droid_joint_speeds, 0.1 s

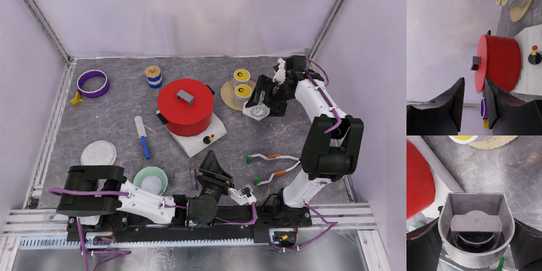R joints -5 97 74 -44 -25 16, 366 -254 136, 39 40 -83, -16 -86 -49, 79. L joints -93 106 49 53 -70 78, 145 -77 200, 91 -40 -2, -9 -14 -99, 29. Camera -150 -31 903, 47 -2 -88, -2 -100 1

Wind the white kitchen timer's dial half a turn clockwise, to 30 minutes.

[0.01, 0.56, 0.70, -0.37, 0.58, -0.38, 0.56, 0.00, 0.00, 0.00, 0.00, 0.00, 0.00, 0.65]
